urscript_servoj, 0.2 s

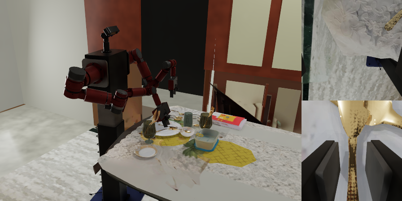R joints 159 -125 -5 31 54 -69 -92, 450 18 29, 36 7 -93, -21 -97 -15, 22. L joints -115 -90 105 -117 -10 140 -23, 381 434 120, 2 -1 -100, 3 -100 1, 78. Camera 937 -1680 859, -32 88 -34, 94 34 0
servoj([2.7664, -2.1898, -0.0854, 0.5437, 0.9509, -1.1986, -1.6067]) # right
rq_move(184) # right
servoj([-2.0146, -1.5760, 1.8364, -2.0400, -0.1718, 2.4425, -0.4036]) # left
rq_move(0) # left

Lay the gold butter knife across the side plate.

servoj([2.7329, -2.2202, -0.0349, 0.4814, 0.8911, -1.1907, -1.6413]) # right
rq_move(203) # right
